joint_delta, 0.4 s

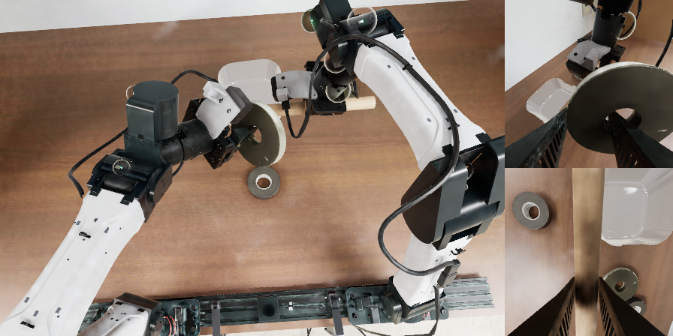R joints 16 116 106 -72 -11 -76, 399 -103 149, 8 21 -97, 100 2 9, 26. L joints -19 76 55 -15 32 22, 331 34 239, 47 -74 -48, -85 -52 -2, 46. Camera 60 30 791, 31 -1 -95, -7 -100 -1

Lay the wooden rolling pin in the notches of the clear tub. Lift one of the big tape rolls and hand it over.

R550588629512539539474 L500500500500500500454
